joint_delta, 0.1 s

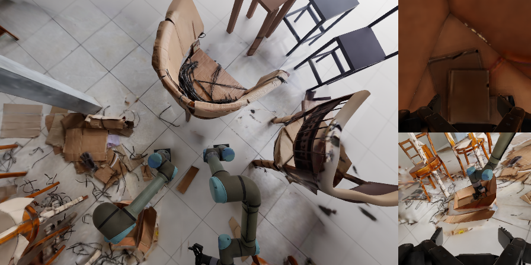R joints 89 -106 -92 -57 34 -80, -621 65 522, -12 83 -54, 92 -11 -38, 88. L joints 224 -39 91 -142 -91 27, -560 687 42, 0 0 -100, -95 -31 0, 88. Camera 118 -27 1323, 9 -5 -99, -7 -100 4

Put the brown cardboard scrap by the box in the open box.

L498437507555500501499
